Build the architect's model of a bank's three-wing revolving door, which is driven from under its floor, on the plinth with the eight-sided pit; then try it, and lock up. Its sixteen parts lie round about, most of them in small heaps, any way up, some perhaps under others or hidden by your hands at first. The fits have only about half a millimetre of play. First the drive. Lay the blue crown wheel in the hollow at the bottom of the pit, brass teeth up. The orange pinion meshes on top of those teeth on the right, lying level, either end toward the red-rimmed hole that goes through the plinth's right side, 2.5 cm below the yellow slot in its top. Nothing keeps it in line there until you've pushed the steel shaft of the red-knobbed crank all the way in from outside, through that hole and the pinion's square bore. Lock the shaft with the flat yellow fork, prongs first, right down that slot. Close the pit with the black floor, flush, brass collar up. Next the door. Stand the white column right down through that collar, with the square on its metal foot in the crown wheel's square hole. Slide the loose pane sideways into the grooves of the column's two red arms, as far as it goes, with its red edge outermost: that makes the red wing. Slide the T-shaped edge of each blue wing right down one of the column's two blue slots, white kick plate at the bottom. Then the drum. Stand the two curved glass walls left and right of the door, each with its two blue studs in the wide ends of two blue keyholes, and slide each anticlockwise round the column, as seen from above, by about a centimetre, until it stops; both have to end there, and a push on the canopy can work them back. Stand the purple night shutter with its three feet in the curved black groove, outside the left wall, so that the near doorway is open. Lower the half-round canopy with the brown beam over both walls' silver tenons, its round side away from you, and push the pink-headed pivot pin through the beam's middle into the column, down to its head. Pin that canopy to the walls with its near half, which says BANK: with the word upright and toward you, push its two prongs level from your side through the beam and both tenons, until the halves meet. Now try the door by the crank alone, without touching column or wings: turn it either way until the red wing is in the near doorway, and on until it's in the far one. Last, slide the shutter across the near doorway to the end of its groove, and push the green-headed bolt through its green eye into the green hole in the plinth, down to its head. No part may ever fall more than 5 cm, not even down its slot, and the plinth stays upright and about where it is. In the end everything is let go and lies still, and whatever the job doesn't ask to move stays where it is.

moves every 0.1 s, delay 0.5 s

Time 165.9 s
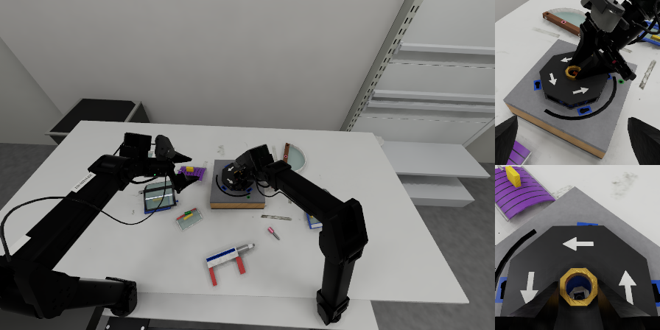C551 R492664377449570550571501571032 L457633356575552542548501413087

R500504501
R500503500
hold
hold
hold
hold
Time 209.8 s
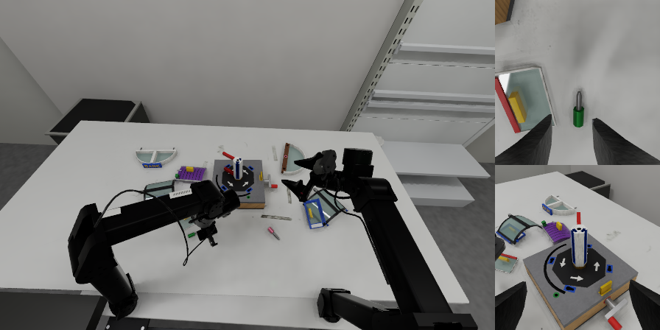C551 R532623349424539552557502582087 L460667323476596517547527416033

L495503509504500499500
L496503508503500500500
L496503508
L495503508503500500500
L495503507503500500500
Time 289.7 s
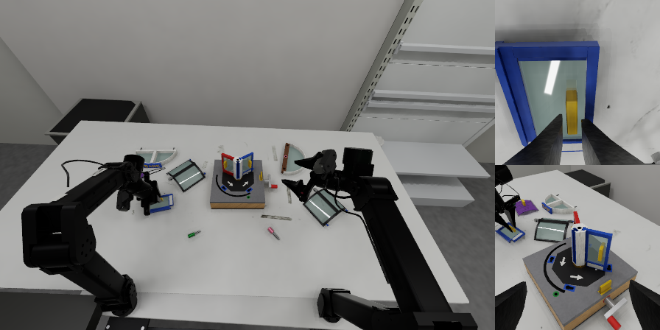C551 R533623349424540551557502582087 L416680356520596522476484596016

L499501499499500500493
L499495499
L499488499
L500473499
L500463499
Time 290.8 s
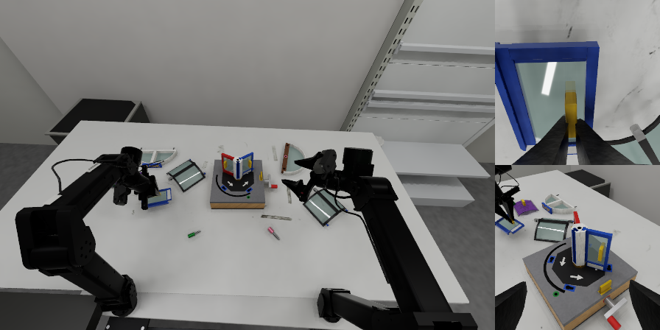C551 R533623349424540551557502582087 L416669357519595523476482595008

hold
hold
L507495505504507499493
L513491511508515499493
L519488515510519498493
L520488515511520498493
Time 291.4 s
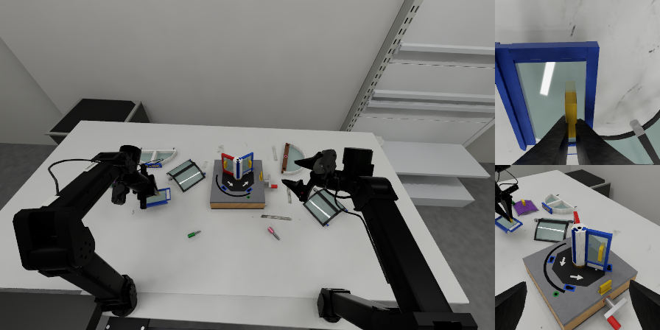C551 R533623349424540551557502582087 L416669357520596521476484596008

L520488514511520499493
L520488514511520499493
L520488514512520499493
L520488514512520499493
L521487514513520499493
L522486513513520499493
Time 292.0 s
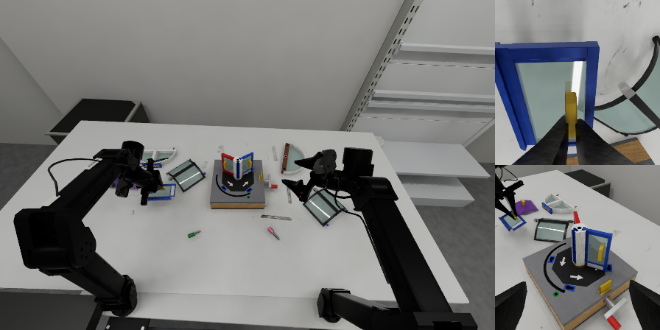C551 R533623349424540551557502582087 L423664361527592527501472596008

L521486512513520499493
L521486512513520499493
L522486511514520499493
L522485510514520499493
L522485510515519500493
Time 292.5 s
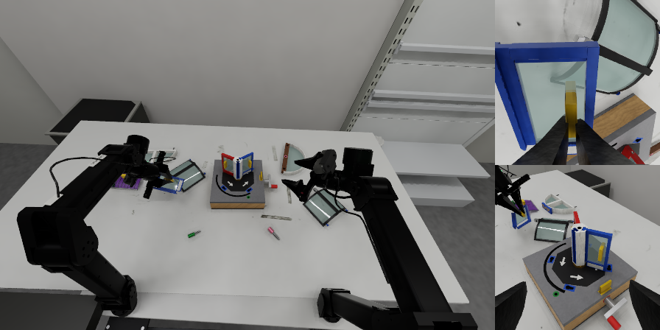C551 R533623349424540551557502582087 L432659366537587533528456585008

L522485509515519500493
L523484508515519499493
L522484508515519499493
L522484508516519499493
L523484507516519499493
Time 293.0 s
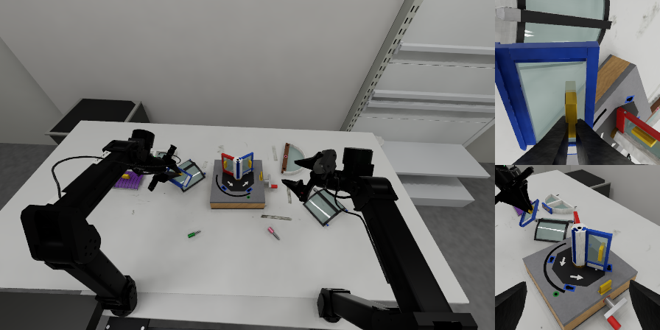C551 R533623349424540551557502582087 L441653369548580536550441564008

L523483507517519499493
L523484506517519499493
L523484505517518499493
L523483504517518499493
L523483503518518499493
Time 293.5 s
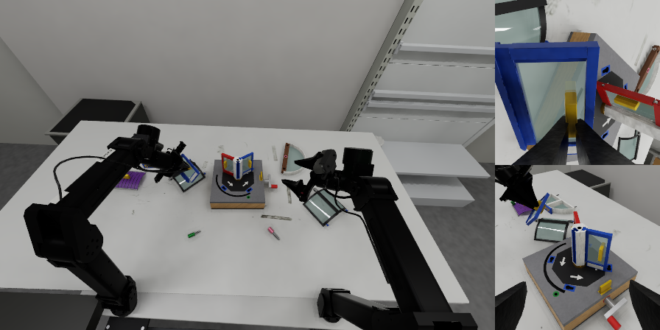C551 R533623349424540551557502582087 L450647371558572537564431534008

L522483503518518499493
L522483502518518499493
L523483501518518498493
L523483500518518498493
L522483500519517498493
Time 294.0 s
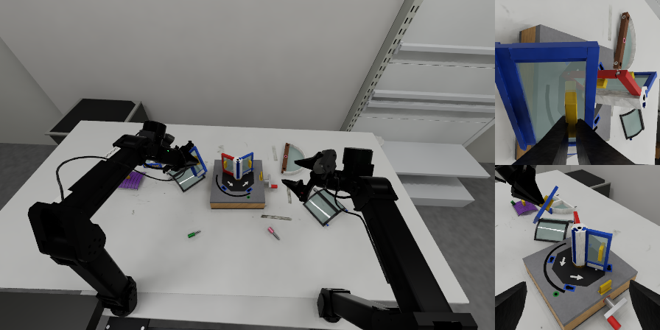C551 R533623349424540551557502582087 L459641372568564536569427500008

L522483499519517498493
L522484499519517498493
L522484498520517497493
L522485497520517497493
L521484496520517497493
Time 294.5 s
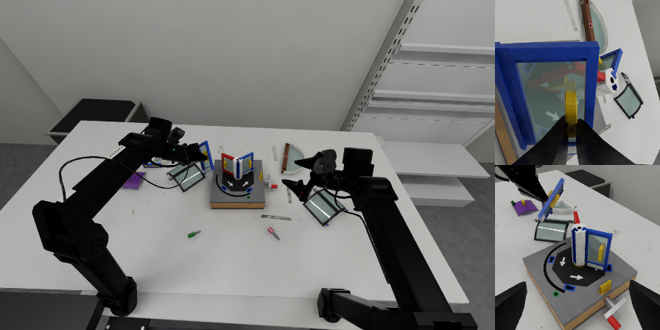C551 R533623349424540551557502582087 L467636371577555533564432465008

L521485495520517497493
L520485495520516497493
L521486494520516497493
L520486493520516496493
L520487493520516496493
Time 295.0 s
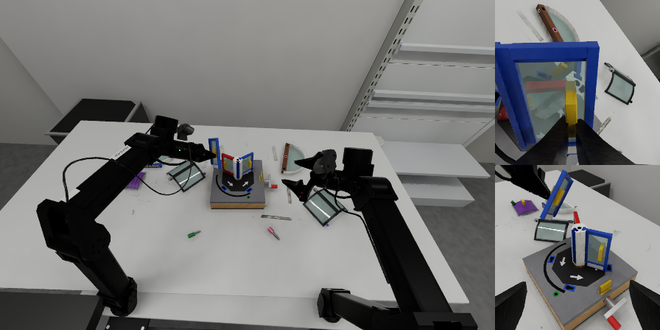C551 R533623349424540551557502582087 L475631369584546527551444435008

L519488492520515496493
L519489491521515496493
L518490490521515495493
L518492490521515495493
L516498490518513495493
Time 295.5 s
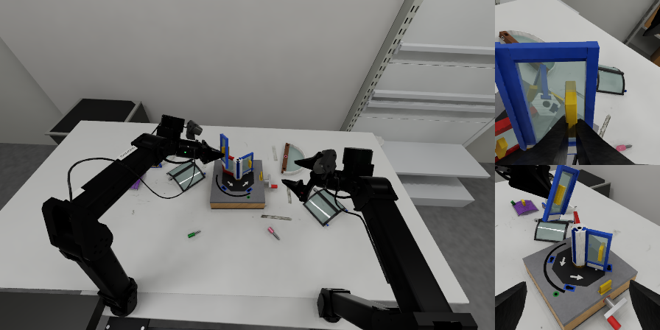C551 R533623349424540551557502582087 L483628367591537519533464413008

L513502492515511496493
L510504493511509496493
L507500495508507496493
L505501496505505497493
L503502497503503498493
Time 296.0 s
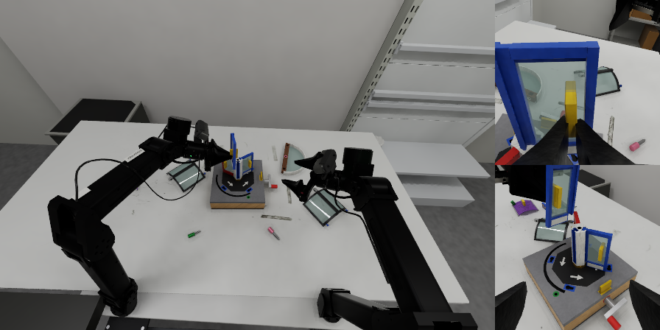C551 R533623349424540551557502582087 L489627363595529511514490402008

L503503497502503498493
L503503498502503498493
L503502498502503498493
L503500498501502498493
L503498497501502498493
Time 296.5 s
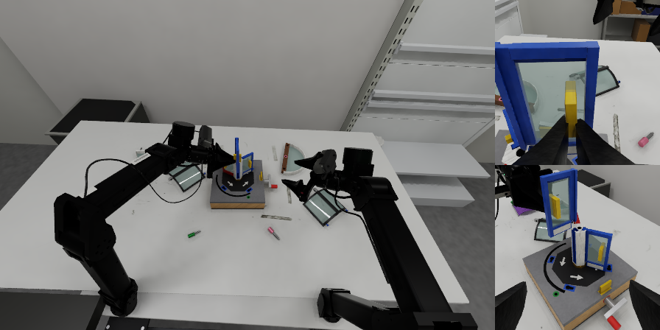C551 R533623349424540551557502582087 L491630362596527507508498400008

L503496497502502498493
L503496498502502498493
L503495498501502498493
L503495498501502498493
L502496498
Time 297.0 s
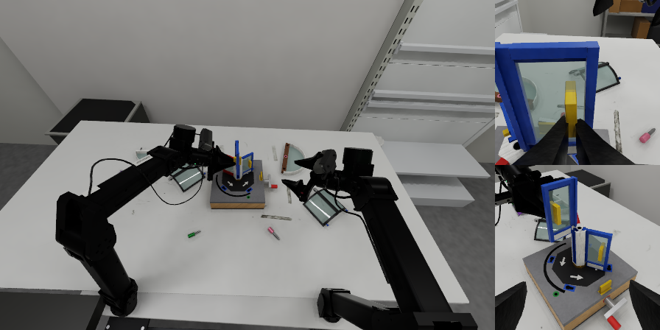C551 R533623349424540551557502582087 L491633362596527507508499400008

L501498498
hold
hold
hold
hold
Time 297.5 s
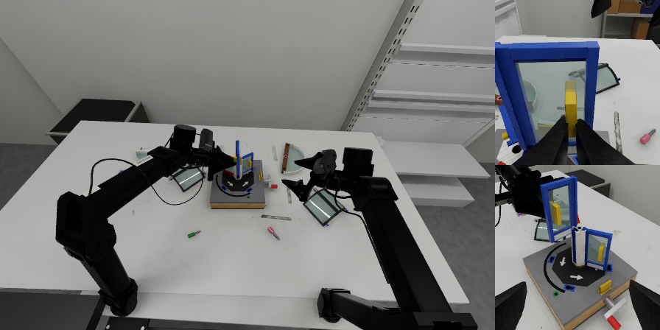C551 R533623349424540551557502582087 L492632362596526506506500400008

L500501500
L500503501
L500504501
L500505501
L500506501
L500506501
L500505501
L500505501
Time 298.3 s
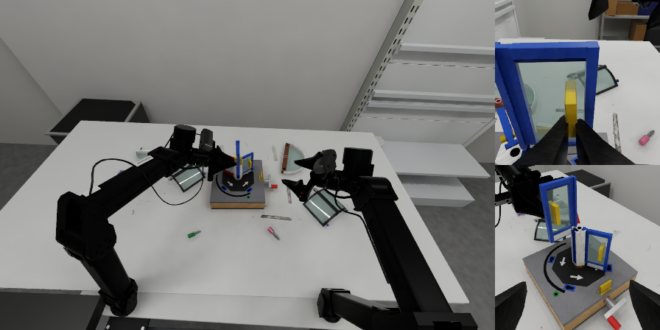C551 R533623349424540551557502582087 L492632361597525506506500400008

L500505501
L500505501
L500505501
L500505501
L500506501498499500493
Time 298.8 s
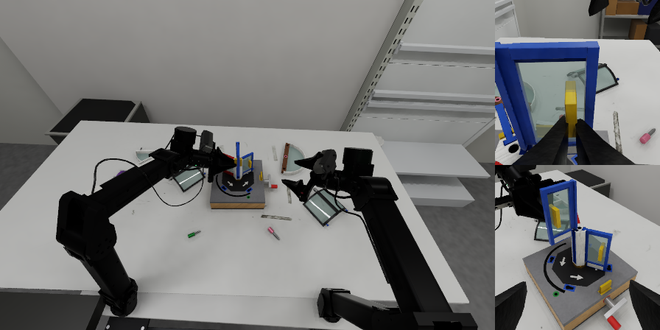C551 R533623349424540551557502582087 L492634361597525506506501400008

L499507500
L499508501497499501493
L499509501496498502493
L499510501496498502493
L499512501496498502493
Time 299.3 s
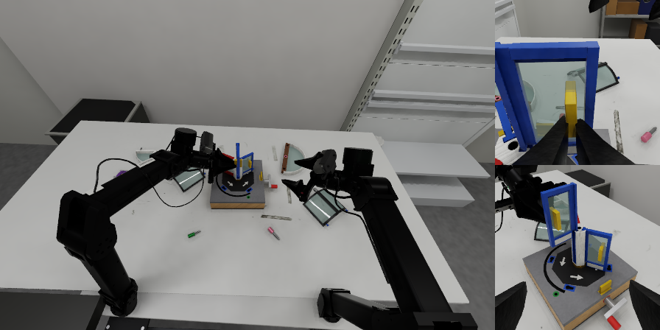C551 R533623349424540551557502582087 L492635362597525506506500400008

L499511501497499502493
L499512501497499502493
L499513501
L499513501
L499515501498499502493
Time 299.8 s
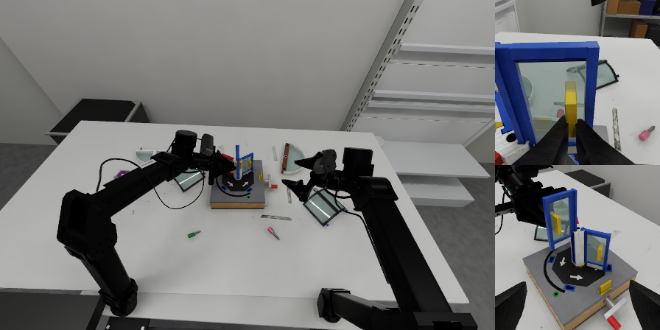C551 R533623349424540551557502582087 L492638361597525506507498400008

L499516501497499502493
L498516501497498502493
L498516501497498502493
L499517501496498502493
L499516501496498502493
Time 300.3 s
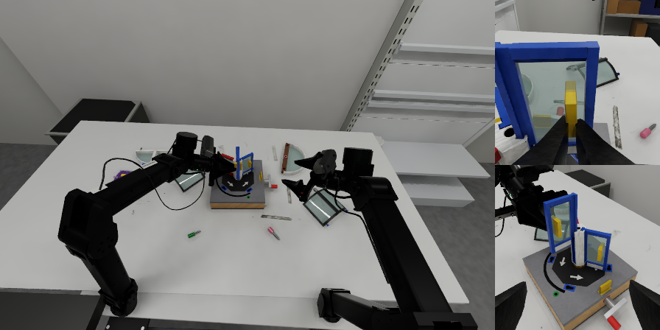C551 R533623349424540551557502582087 L492640361597525506506498400008

L499516501496498502493
L499517500496499502493
L499517500496499502493
L499516500496499502493
L499515500496499502493
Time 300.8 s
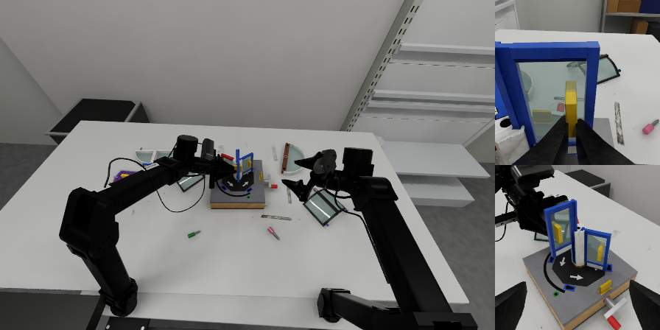C551 R533623349424540551557502582087 L492643361597525506507499400008

L499515500497499502493
L499515500497499502493
L499516500497499502493
L499515500496499501493
L499515500496498501493
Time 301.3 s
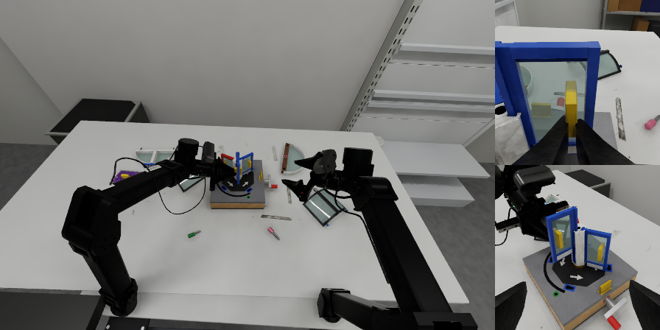C551 R533623349424540551557502582087 L492647362597525506507498400008

L499515500496499502493
L499514500497499502493
L499515499497499502493
L499516499497499502493
L499515500496499502493
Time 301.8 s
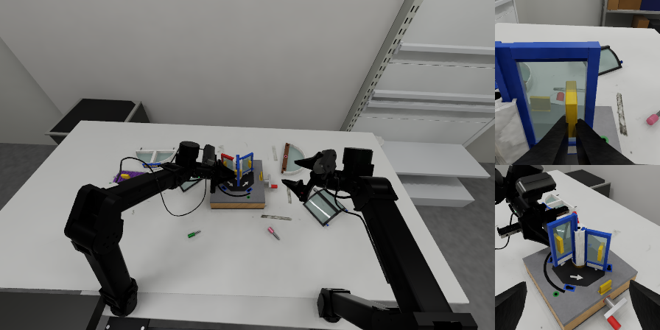C551 R533623349424540551557502582087 L492650362597525506507499400008

L499515500496499501493
L499515500496499501493
L499514499497499501493
L498514499496499502493
L498514499495498502493
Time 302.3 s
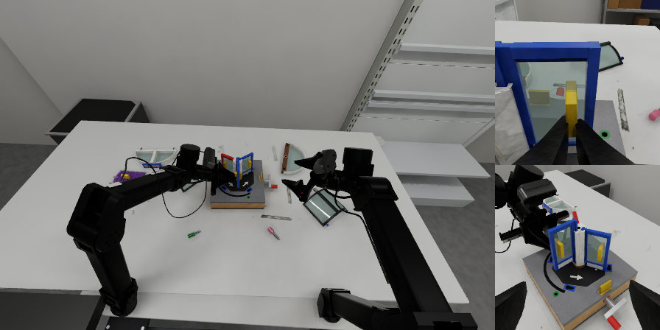C551 R533623349424540551557502582087 L492653362596526506507499400008

L498513499495498502493
L498514499494498503493
L498516499493498503493
L497517499492497504493
L497518499492497504493
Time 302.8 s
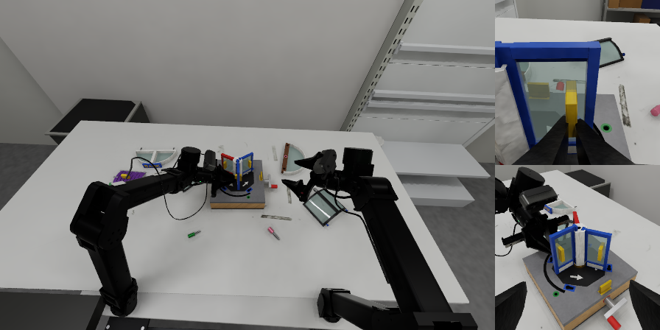C551 R533623349424540551557502582087 L492656362597525506507499400008

L496520499491497504493
L496522499490496505493
L495523498489496505493
L495524498488496505493
L495525498488496505493
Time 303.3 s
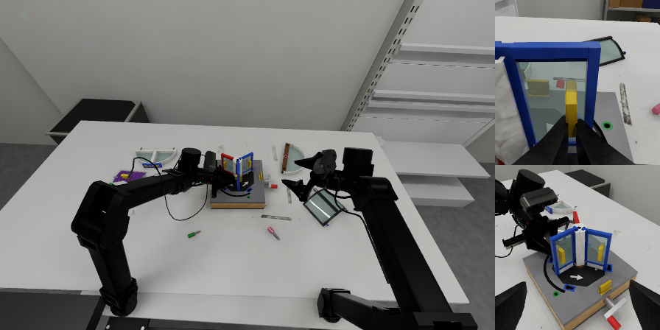C551 R533623349424540551557502582087 L492657362596526507507498400008

L495526498487495506493
L495525498487495506493
L495525498487495506493
L495525498487495506493
L495525498487495506493
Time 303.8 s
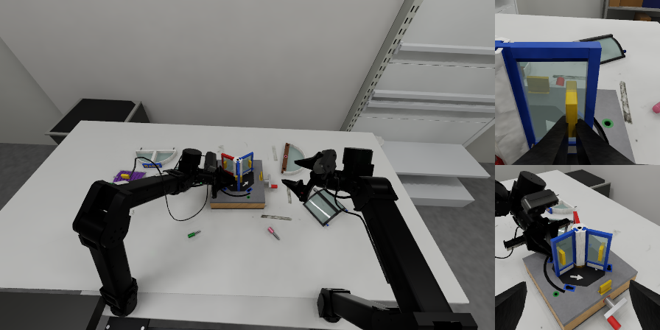C551 R533623349424540551557502582087 L492659362596526506507497400008

L495525498488495506493
L495525498488495506493
L494525498488495506493
L500500500500500500493
hold
L499504500
L499505500
R509508508496505496460 L499505500498499501516
R518517516491509492460 L499505500498499501516
R526523520488511489463 L489502499498499501512
R527524517487511488483 L479497498
R524521512489509489494 L469489498500499501540
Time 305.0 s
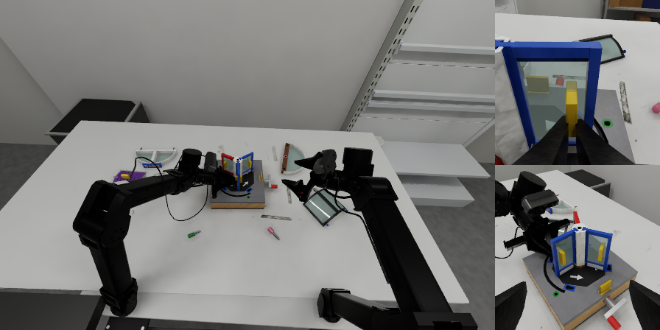C551 R533623349424540551557502582087 L492659362596526506507497400008

R522519509490507490500 L467484499501498501540
R520516508491506491500 L468484499500497501540
R520516506491506492500 L470481498500495502532
R520515504491506492500 L472476498500494503520
R520516503491505491500 L472474499500493503507
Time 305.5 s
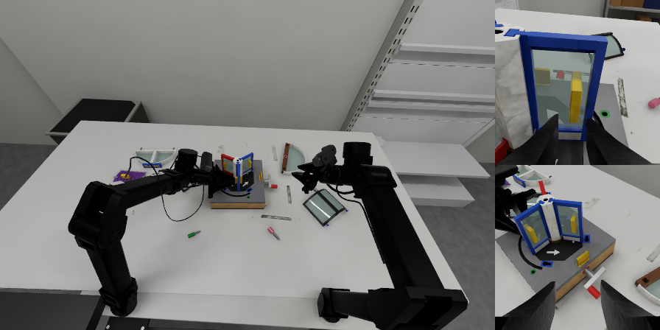C551 R542632357439559553569506573037 L485657362596527507509495401036

R513510502494503494500 L482486499500495502500
R514510501494503494500 L482487497500494503500
R517511501492504493500 L478481495499492504500
R520515501490504492500 L472474495500490504500
R514511499493503495500 L482485497500493503500
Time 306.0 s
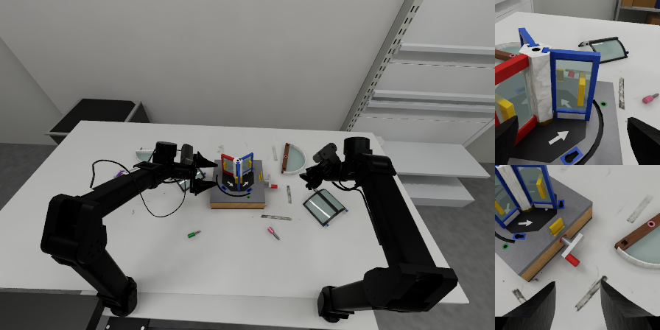C551 R551639359452573548575506565037 L471645362594529516517496402087

R514510498493502495500 L483487494499493503500
R517510498492503493500 L478483490499491503500
R520514498490503491500 L473475488500489504500
R514510497493502494500 L483485493500492503500
R514509496493502495500 L484488489498492503500
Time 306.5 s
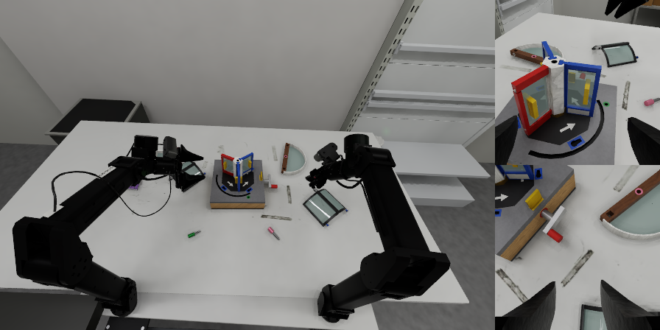C551 R558644360462582542579506561037 L462636360591532526528497404087

R517510496492502494500 L480485485498490503500
R521513495490502492500 L476478481499488504500
R514509495492501494500 L484487488499492503500
R517509493490501493500 L492498495498496502500
R524512491487502491500 L497503500
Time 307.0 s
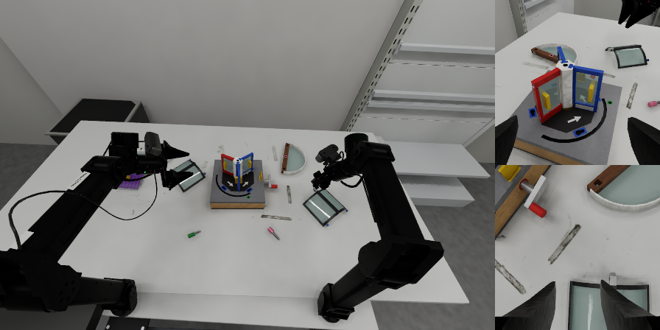C551 R564648359471590533581505558037 L454627355586535536539498408087

R519511492489501493500 L498503501
R517509490490500493500 L498501501
R517507490490500493500 L498501501
R519508490489501493500
R512506492492500496500
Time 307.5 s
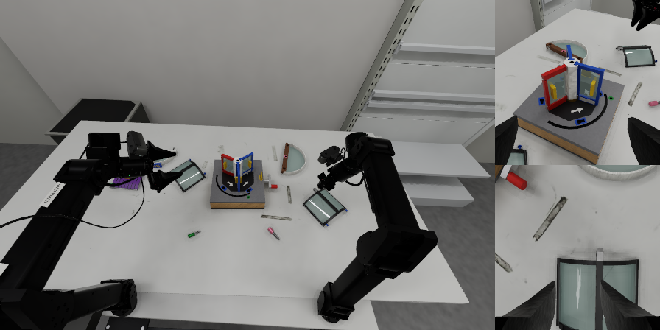C551 R573653357482596520583504555037 L448621350581538544548499412087

R508506494494500498500
R507507495495500498500
R507509495495500498500
R506509495496500498500
R505509495495500498500
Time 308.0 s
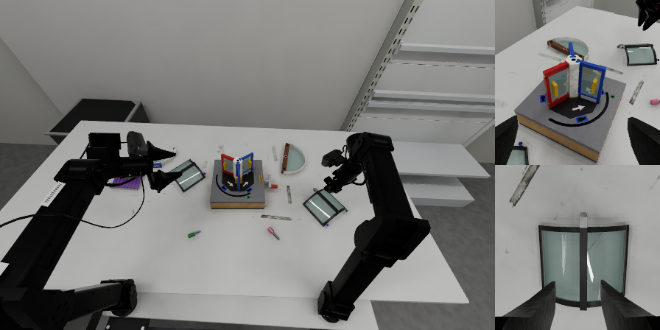C551 R580657354492599506584504554037 L448621350581538545549499413087

R506509496495500498500
R506509496496500498500
R504506496497500499500
R502504497
R501502498
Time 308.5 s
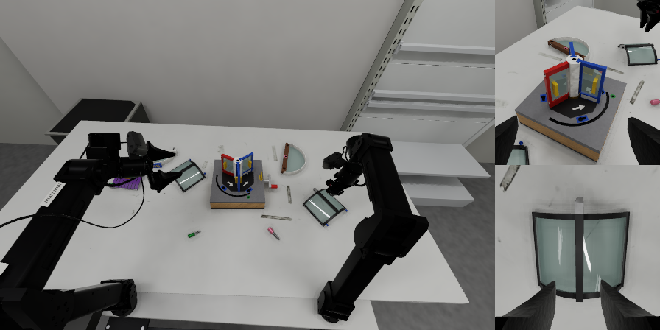C551 R583659352495600501584504554037 L447622350581539545549499413087

R501502498
R501502498
R501502498
R501502499
hold
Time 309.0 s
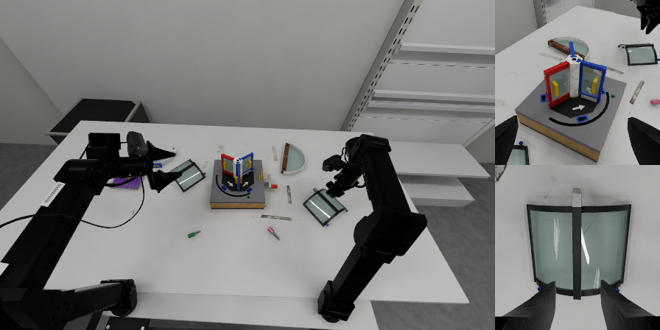C551 R584661351496600498584504554037 L447622350581539545549499413087

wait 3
R499513498500500498500
R498525496501500496500
R499524500502500497500
R499517505504501498500
R500512504503501499500
R500508503
R500504503
R500503502
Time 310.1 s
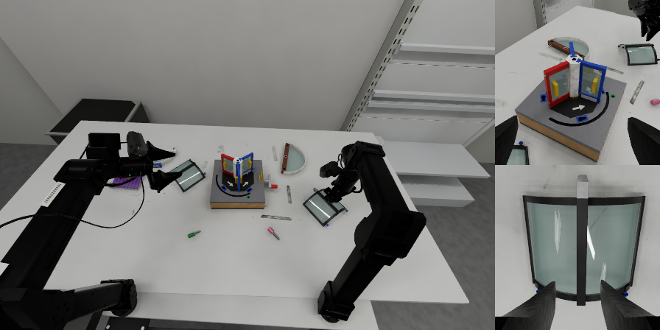C551 R583669349499600496583504555036 L447622350581539545549499413087

R500503502
R500502502
R500500502502501499463
R500499501502501499463
R499499501501501500479
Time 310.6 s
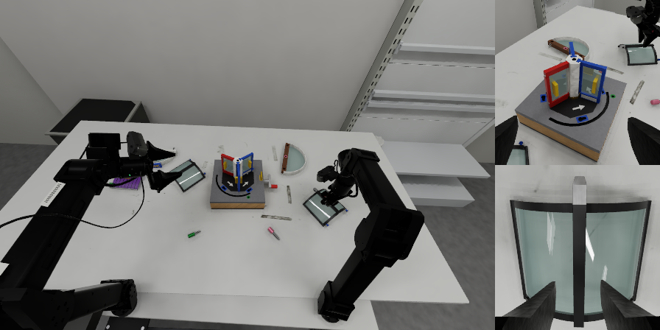C551 R584674350499600497584502555036 L447622350581539545549499413087

R499499502501500500491
R499499502501500500491
R499499502501500500491
R499493502
R499486501
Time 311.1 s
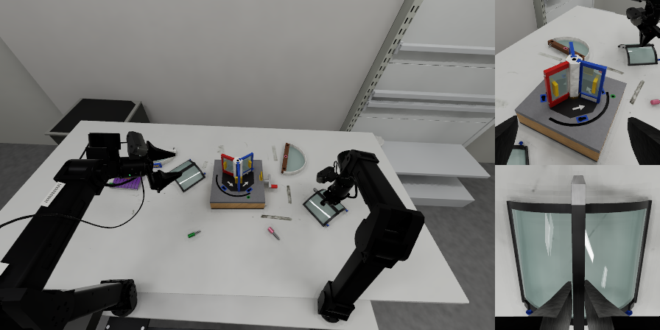C551 R584675350500600498584501555010 L447622350581539545549499413087

R500472501
R499462499
R499474498
R498491495
R499499496
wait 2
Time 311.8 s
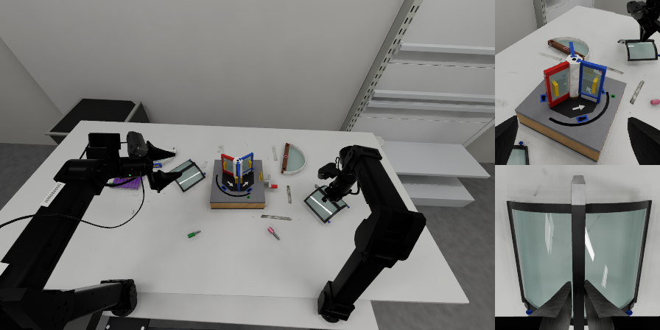C551 R584666351501600501584499555010 L447622350581539545549499413087

hold
hold
hold
hold
hold
hold
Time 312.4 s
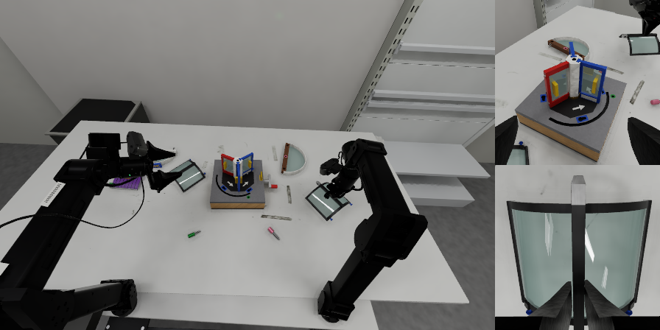C551 R584664350500600499584501555010 L447622350581539545549499413087

R489501506503498507491
R477503511507495513491
R470504516510493517491
R468503518511493518491
R469500519512493518491
R469498519512493518491
R469496519513493517491
R468495520514493517491
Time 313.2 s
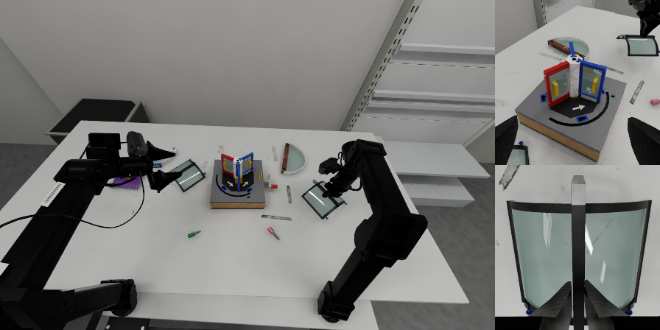C551 R578665353488599504581508558010 L447622350581539545549499413087

R469493520514493517491
R470491520515493518491
R470490520515493518491
R470488520515493518491
R471487520515493517491
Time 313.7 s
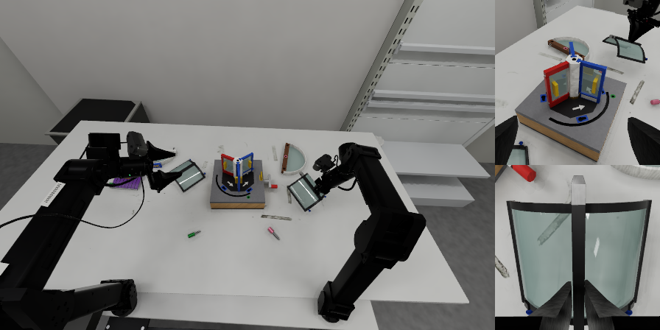C551 R564665361462591519573517567010 L447622350581539545549499413087

R471487519515493518491
R472487518515493518491
R472486517515493518491
R473485515514493518491
R473485514514492519491
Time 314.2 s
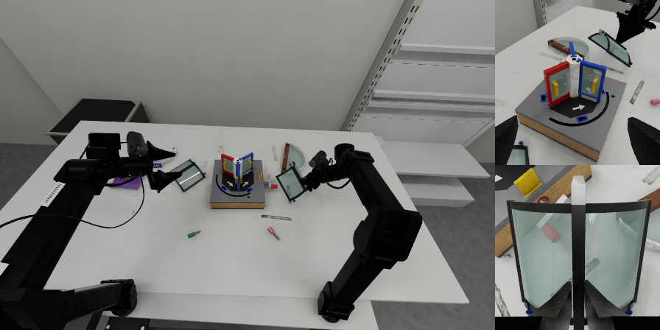C551 R552662370440573532562518576010 L447622350581539545549499413087

R474485512513492519491
R474485510513491518491
R474484506513490518491
R474485502512488518491
R475487496511487516491
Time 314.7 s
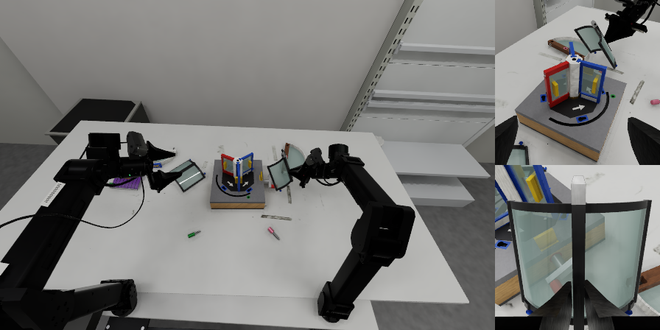C551 R541657377421549538551515585010 L447622350581539545549499413087

R475488491511485515491
R475491485511484513491
R476494482510483512491
R485496487507488508491
R487500492505493504491
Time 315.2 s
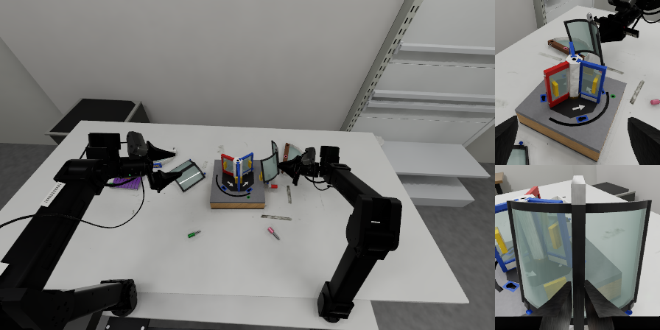C551 R530652380408521532535511593010 L447622350581539545549499413087

R487504495503496502491
R485506495502496502491
R488505497502497501491
R492503498
R493504499
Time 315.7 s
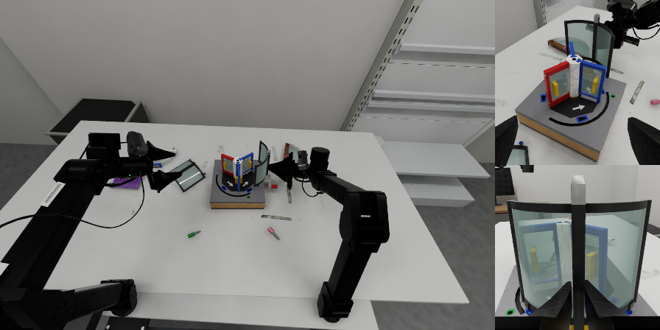C551 R520650375401504516516503599010 L447622350581539545549499413087

R493504500
R493506501
R493506501
R494505501
R497503501
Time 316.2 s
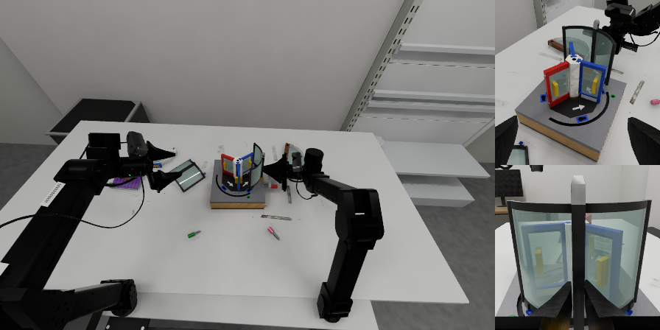C551 R515651374401502511511501599010 L447622350581539545549499413087

R499503501
R500503501
R500502501
R500502501
R500502501
